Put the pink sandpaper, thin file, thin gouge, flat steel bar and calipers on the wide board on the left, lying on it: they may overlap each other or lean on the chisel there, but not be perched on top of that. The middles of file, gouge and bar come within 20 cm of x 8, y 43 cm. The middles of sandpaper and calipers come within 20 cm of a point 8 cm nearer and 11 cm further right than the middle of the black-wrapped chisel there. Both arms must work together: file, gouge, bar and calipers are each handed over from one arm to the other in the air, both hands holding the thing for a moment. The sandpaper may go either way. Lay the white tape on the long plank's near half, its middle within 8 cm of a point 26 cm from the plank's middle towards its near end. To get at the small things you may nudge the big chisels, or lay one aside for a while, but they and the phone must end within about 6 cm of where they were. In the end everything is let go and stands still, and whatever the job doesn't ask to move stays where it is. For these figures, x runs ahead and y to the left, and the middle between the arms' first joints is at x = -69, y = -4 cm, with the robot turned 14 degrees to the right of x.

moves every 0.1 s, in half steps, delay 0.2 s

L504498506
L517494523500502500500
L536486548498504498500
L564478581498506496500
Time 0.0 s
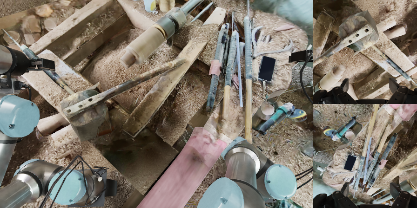C565 R619634353499587550400500498087 L396637345498588547400501494088

L594474615496510496500
L629474649494512494500
L665478679494514492500
L637484645494512494500
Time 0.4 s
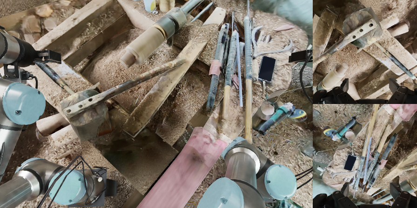C565 R619634353499587550400500498087 L402635353500589546400502496088

L666494663494514494500
L699510676492514494500
L667512643494512494500
L710528661492514494500
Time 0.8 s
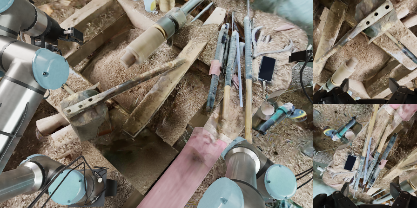C565 R619634353499587550400500498087 L420632373505590543400505502088

L660526618494510496500
L709546637494514494500
L759574651492516494500
L720566623494514496500
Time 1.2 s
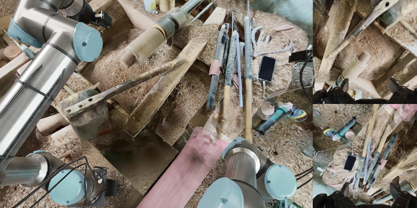C565 R619634353499587550400500498087 L442635391509591540401507507088

L768594630492516494500
L702576592494512496500
L750606595492514496500
L691586568494510498500
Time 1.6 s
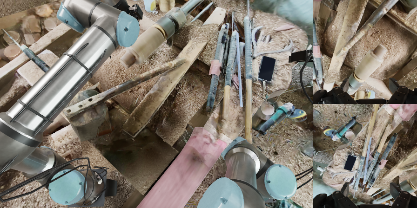C565 R619634353499587550400500498087 L466642405513592537401509512088

L745622570492512496500
L688596550494510498500
L740634548492512496500
L685606533494510498500
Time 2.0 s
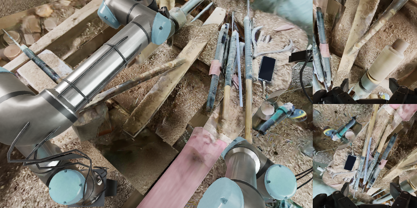C565 R619634353499587550400500498087 L496654417517593533402511517088

L731644528492512498500
L677614517494510498500
L716650509492512498500
L666618502494508498500
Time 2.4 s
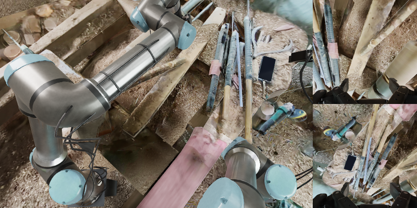C565 R619634353499587550400500498087 L521669422519593530403513521088

L699650490492510498500
L717676477492512498500
L677646477494510500500
L684660467494510500500
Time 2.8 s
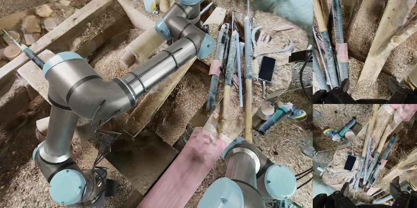C565 R619634353499587550400500498087 L540682422521594527404514524088

L674660459494510500500
L665660452494510500500
L645646453494508500500
L610614460494506500500
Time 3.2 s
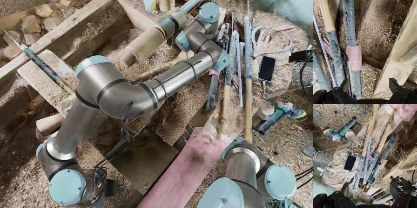C565 R619634353499587550400500498087 L566704419522595523405516529088

L572576472
L543544482
L522524491
L512512497
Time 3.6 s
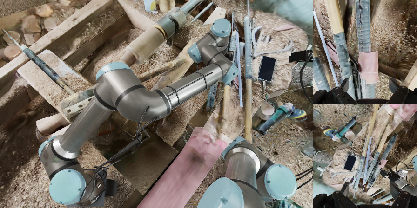C565 R619634353499587550400500498087 L580718414523595520406516531088

L506506498
L504504498
L502504498
hold
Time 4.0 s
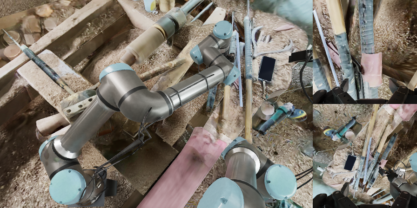C565 R619634353499587550400500498087 L582720413523595519406516531088

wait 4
L502532500
L500586500
L498612500
L498598500
L498570500
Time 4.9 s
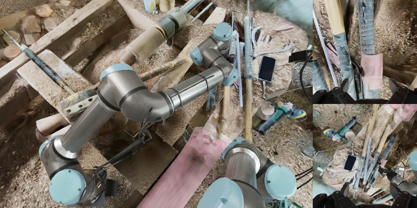C565 R619634353499587550400500498087 L582724413523595519406517531088

L498540500
L498520502
L498510502
L498504502
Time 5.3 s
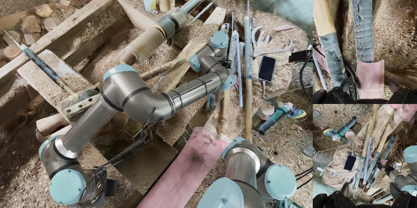C565 R619634353499587550400500498087 L582734413523595519406517531088

hold
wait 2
L498502502502500500491
L500504502502500500491
L500504500502500500491
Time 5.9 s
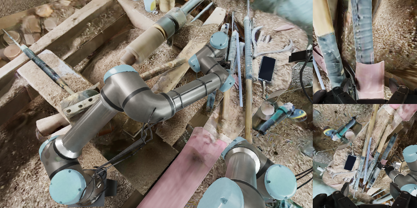C565 R619634353499587550400500498087 L582735413523595519406517531088

L500504500
L500506500
L500506500
L502506500
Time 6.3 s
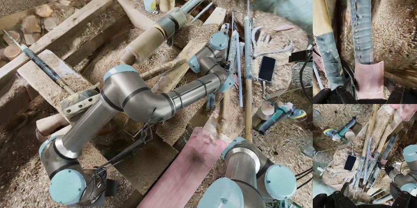C565 R619634353499587550400500498087 L581735413523595520406516531079

L502508500
L502508500
L502508500
L500508500
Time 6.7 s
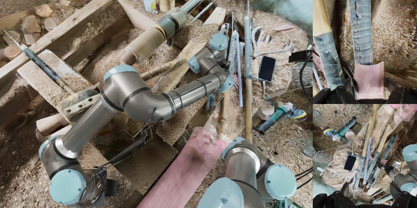C565 R619634353499587550400500498087 L581736413523595520406516531079

L500508500
L500506498
L500504498
hold
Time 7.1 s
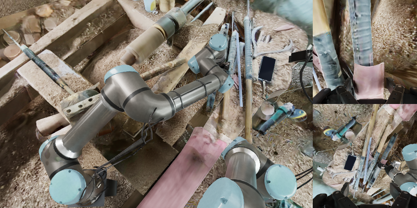C565 R619634353499587550400500498087 L581737413523595520406516531079

hold
hold
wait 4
R500500500500500500460 L500500502500500500460
R500500500500500500460 L500500502500500498460
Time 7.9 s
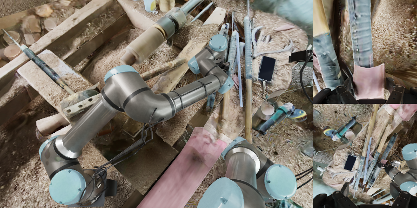C565 R619634353499587550400500498087 L581738413523595520406516531079

R500500500500500500460 L500500502500500498460
hold
R500500500500500500460 L500500500498500500460
R500500500500500500471 L500500500498500500460
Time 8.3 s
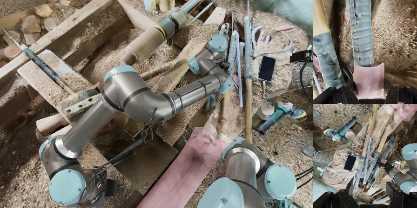C565 R619634353499587550400500498066 L582738413523595520406516531065

R500500500500500500482 L500500500498500500460
R500500500500500500482
R500500500500500500494
hold
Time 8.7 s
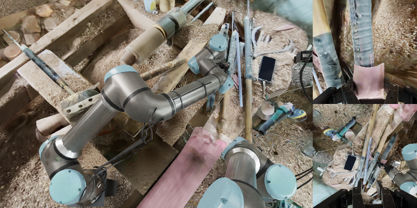C565 R619634353499587550400500498033 L582737413524595520407517531065

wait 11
L498496500
L498490500
L498480500
L498468500
L500456500
L502448500
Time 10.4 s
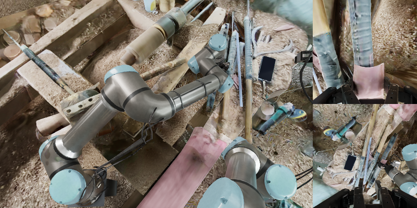C565 R619634353499587550400500498029 L581737413523595519406517531065

L502454500
L502454500
L502452500
L502460500
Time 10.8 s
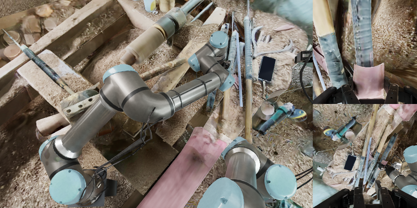C565 R619634353499587550400500498029 L581733413523595519406517531065

L502468500
L502478502
L504484502
L502490502
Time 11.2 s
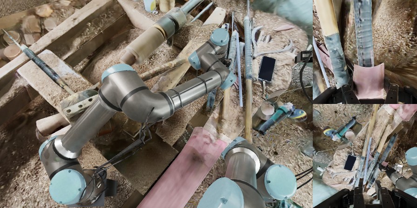C565 R619634353499587550400500498029 L581729413523595519406517531065

L502494500
L502496500
L502496500
hold
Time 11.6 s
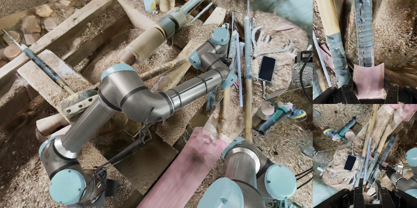C565 R619634353499587550400500498029 L581728413523595519406517531065

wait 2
L497450488
L480348455
L458252420
L460276424
L454286422
L465356444
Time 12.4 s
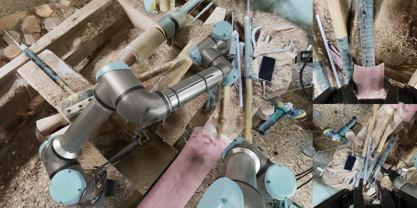C565 R619634353499587550400500498029 L580713409524595519407517531065

L476410463
L485452477
L493478488
L496492494
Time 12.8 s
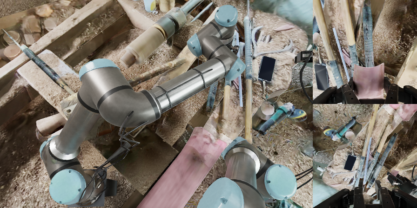C565 R619634353499587550400500498029 L575693402524595520407517531065

L498498496
hold
hold
hold
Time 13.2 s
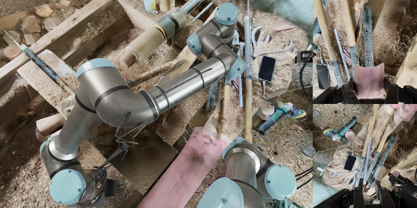C565 R619634353499587550400500498029 L575691401524595519407517531065

L479504513500496502490
L423504548500486502490
L333508598500472504490
L222510648500454506490
L251508630500458506490
L307506596500468504490
L236510605500456506490
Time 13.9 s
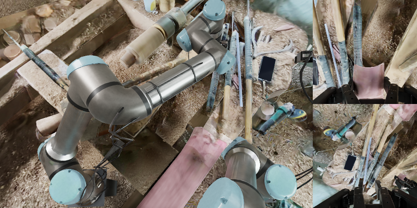C565 R619634353499587550400500498029 L563691408521595521404516524065

L294508576500466506490
L171514595500446508490
L232512571500458506490
L293510552500468504490
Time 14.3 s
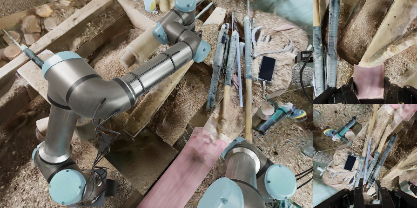C565 R619634353499587550400500498029 L530692423514596524401513506065

L199516547500452506490
L260512532500462504490
L131522517498440508490
L203518507498452506490
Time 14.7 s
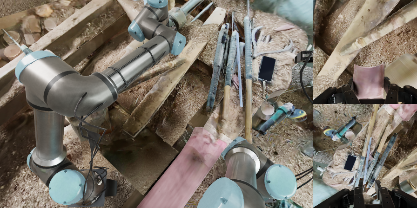C565 R619634353499587550400500498029 L499694431507596526401511488065

L272514500498464506490
L193522470498450506490
L261518472498462506490
L159526431498444508490
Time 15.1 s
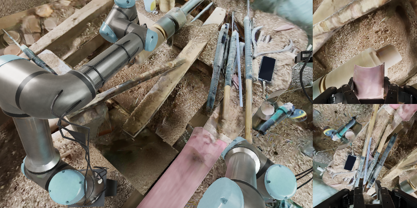C565 R619634353499587550400500498029 L466695433500597526405508471065

L231522438498454506490
L298516448498466504490
L250524413498456506490
L309518428498466504490
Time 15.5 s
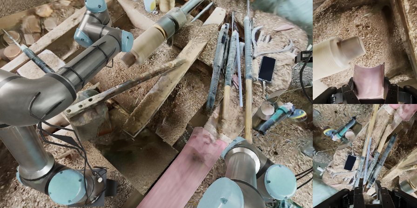C565 R619634353499587550400500498029 L432698428493597524412505453065

L247526387498454506490
L305522406498464504490
L280526379498458506490
L292526371498458506490
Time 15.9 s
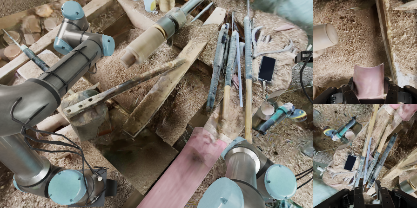C565 R619634353499587550400500498029 L407700419487597522420503440065

L324524383498462504490
L374518414498472502490
L423512444500482502490
L459506470500492500490
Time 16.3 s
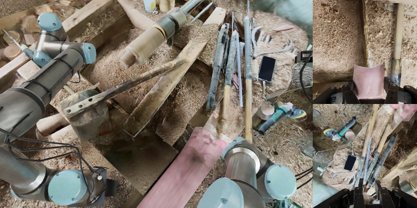C565 R619634353499587550400500498029 L379703404481597517433500426065

L479504485
L490502494
L494502498
hold
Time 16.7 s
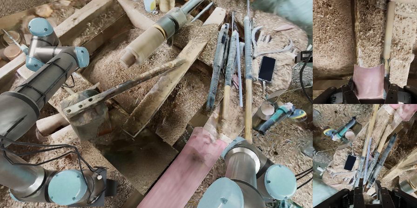C565 R619634353499587550400500498029 L372704399480597516437500422065

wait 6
L502522502
L502574508
L501640512
L502698508
